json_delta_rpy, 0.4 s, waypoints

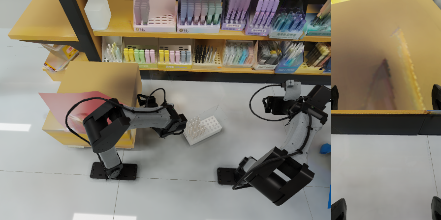R 278 -395 200, 75 4 -66, 5 -100 -1, 84. L 256 169 163, 76 61 -24, -31 1 -95, 91. Camera -166 40 857, 50 3 -87, 5 -100 0

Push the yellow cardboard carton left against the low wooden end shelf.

{"right": {"position": {"x": -0.7, "y": 0.2, "z": -0.1}, "rotation": {"roll": 0.0, "pitch": -0.1, "yaw": -0.3}}, "left": {"position": {"x": -8.3, "y": 38.1, "z": -5.2}, "rotation": {"roll": 4.4, "pitch": 6.5, "yaw": 2.9}, "grip": 0.92}}
